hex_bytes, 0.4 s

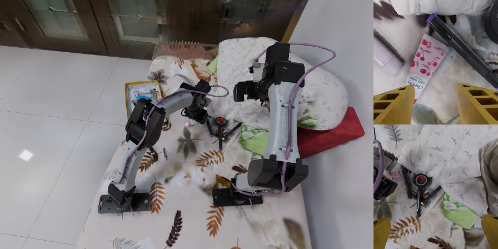R 241 550 476, -2 88 48, 100 0 4, 94. L 58 815 554, 18 97 17, 84 -7 -53, 43. Camera 868, 0 84 54, 100 0 0

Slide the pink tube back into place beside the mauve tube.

80080080080080080000073270E7C778379DC5F8B4
